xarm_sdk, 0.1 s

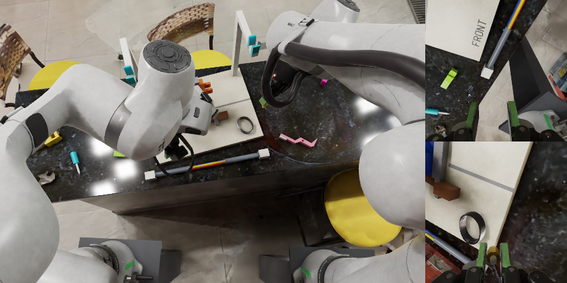R 490 -132 104, -22 35 -91, 51 -75 -42, 14. L 293 139 222, -9 17 -98, -77 -63 -4, 31. Camera 75 5 917, 32 2 -95, 4 -100 -1
right.set_servo_cartesian([490.3, -132.1, 104.5, -155.5, -1.0, 33.8])
right.set_gripper_position(137)
left.set_servo_cartesian([293.0, 138.7, 222.1, -177.9, 10.9, -50.2])
left.set_gripper_position(305)

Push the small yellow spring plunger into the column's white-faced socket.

right.set_servo_cartesian([500.9, -121.9, 101.8, -149.3, 9.3, 25.7])
right.set_gripper_position(0)
left.set_servo_cartesian([293.0, 138.6, 222.0, -177.8, 10.9, -50.1])
